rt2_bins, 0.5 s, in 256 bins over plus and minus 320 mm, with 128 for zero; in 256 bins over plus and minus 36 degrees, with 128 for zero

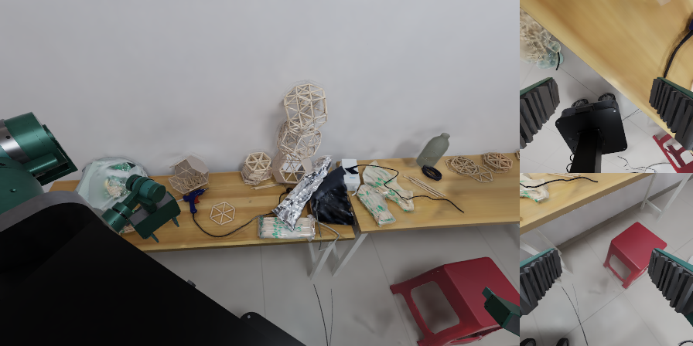R 541 -468 195, 72 0 -69, -1 -100 -1, 80. L 234 564 118, 0 1 -100, 97 -24 0, 80. Base. Head 30 50. Camera 47 40 969, 55 33 -77, 51 -86 -1

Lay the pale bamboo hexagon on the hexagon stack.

0 128 128 128 128 128 128 0 128 128 128 128 128 128 0 138 125 118 128 128
